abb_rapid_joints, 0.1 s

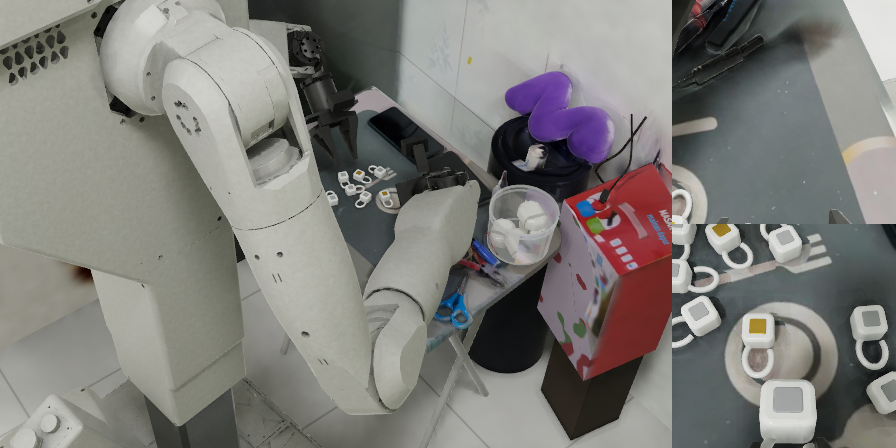R joints -1 -28 28 91 4 -23 44, 492 -77 79, 29 65 -70, 91 -41 0, 18. L joints 15 33 -40 -85 -1 -3 73, 445 49 123, -25 -76 -60, -95 31 0, 34. Torso joints -291. Base. Head 0 63. Camera -491 -886 1381, 47 48 -74, 72 -70 0
T_ROB_R: MoveAbsJ [-1.4,-27.9,28.2,90.8,4.4,-23.1,43.7], vmax, fine, tool0;
T_ROB_R: g_MoveTo 18.4;
T_ROB_L: MoveAbsJ [15.5,32.9,-40.3,-84.8,-1.1,-2.7,73.0], vmax, fine, tool0;
T_ROB_L: g_MoveTo 34.2;
Set_torso [-291.2];
Set_base [0.0,0.0,0.0];
Set_head [0.0,63.2];

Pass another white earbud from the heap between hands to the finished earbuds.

T_ROB_R: MoveAbsJ [-3.8,-25.8,29.4,87.0,6.3,-26.3,42.0], vmax, fine, tool0;
T_ROB_R: g_MoveTo 14.4;
T_ROB_L: MoveAbsJ [15.5,33.5,-39.9,-85.4,-0.5,-2.6,73.5], vmax, fine, tool0;
T_ROB_L: g_MoveTo 35.3;
